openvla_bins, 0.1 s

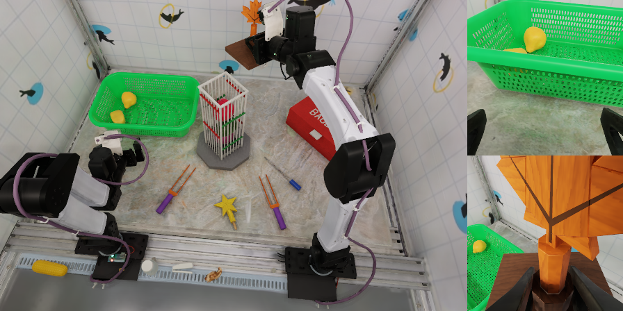R 53 -324 745, -56 -50 67, 82 -46 34, 28. L -369 -44 892, -9 -67 74, 99 -10 3, 96. Camera 829, 2 -52 -85

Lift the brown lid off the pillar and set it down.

131 125 135 130 129 131 56 128 128 128 128 128 128 255
